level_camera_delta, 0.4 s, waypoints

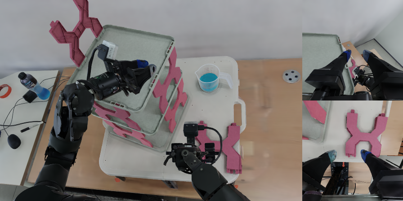R -59 896 285, 6 92 39, 100 -3 -8, 66. L -133 540 402, 79 30 54, 62 -37 -69, 34. Camera 993, -20 86 48, 97 23 0

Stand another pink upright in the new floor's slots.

R499517495495507503501 L518496497498504498501
